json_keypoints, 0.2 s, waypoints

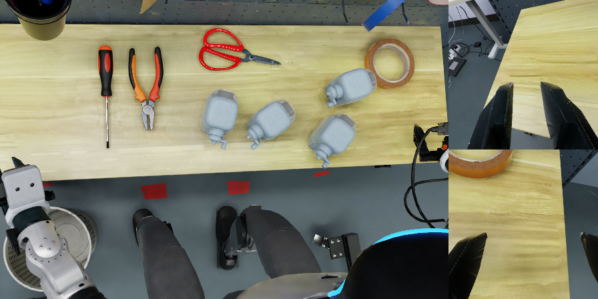R 284 -386 56, 73 -11 -67, 6 -97 23, 82. L 193 414 88, 77 47 -44, 33 -87 -36, 23. Camera 148 202 876, 10 -18 -98, 0 -98 18
{"right": {"points": [196.8, -372.3, 137.0, 281.5, -336.6, 44.5, 287.5, -435.5, 67.9]}, "left": {"points": [101.6, 357.4, 140.5, 200.5, 394.6, 79.7, 186.4, 432.6, 95.5]}}

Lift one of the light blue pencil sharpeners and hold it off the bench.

{"right": {"points": [186.4, -372.3, 157.2, 246.7, -320.0, 54.1, 282.1, -412.3, 78.3]}, "left": {"points": [74.8, 334.9, 130.1, 186.3, 358.6, 88.7, 180.9, 388.6, 106.5]}}
